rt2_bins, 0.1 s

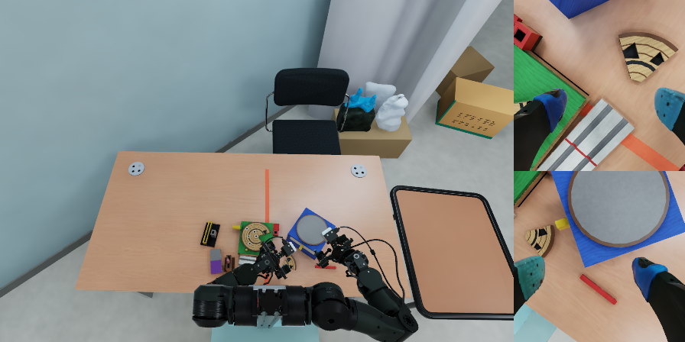R 240 -227 187, 50 33 -80, 57 -82 1, 71. L 223 -56 76, 34 -31 -89, -83 -55 -13, 72. Camera -84 30 1320, 51 1 -86, 1 -100 0

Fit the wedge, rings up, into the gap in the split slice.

0 127 130 127 129 129 129 59 125 115 124 129 139 148 59
